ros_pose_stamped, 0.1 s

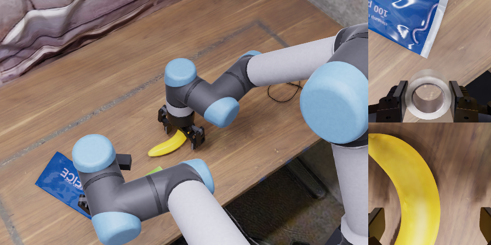R 518 -8 32, -1 0 -100, -96 -29 1, 84. L 380 288 143, 0 0 -100, -65 -76 0, 37. Camera -61 412 1136, 46 -34 -82, -60 -80 0
right_pose: {position: {x: 0.5177, y: -0.0076, z: 0.0324}, orientation: {x: 0.804, y: -0.594, z: -0.003, w: 0.002}}
right_gripper: {position: 0.0837}
left_pose: {position: {x: 0.3800, y: 0.2878, z: 0.1426}, orientation: {x: 0.938, y: -0.346, z: 0.001, w: 0.002}}
left_gripper: {position: 0.0368}

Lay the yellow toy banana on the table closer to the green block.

right_pose: {position: {x: 0.5185, y: -0.0070, z: 0.0473}, orientation: {x: 0.804, y: -0.594, z: -0.003, w: 0.003}}
right_gripper: {position: 0.0848}
left_gripper: {position: 0.0000}
